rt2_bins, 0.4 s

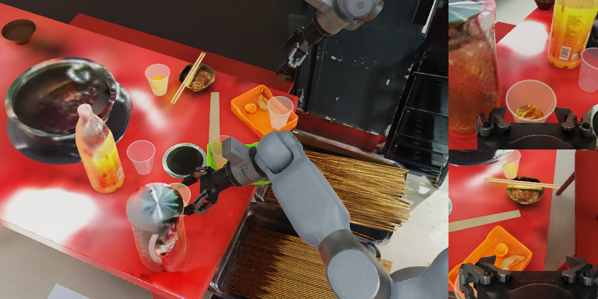R 614 -345 148, 56 5 -83, 9 -100 0, 102. L 728 111 54, 72 26 -64, 34 -94 1, 74. Camera 390 751 1154, 20 -59 -78, -94 -34 1

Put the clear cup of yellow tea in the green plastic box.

0 128 128 128 128 128 128 1 130 128 126 129 129 128 91
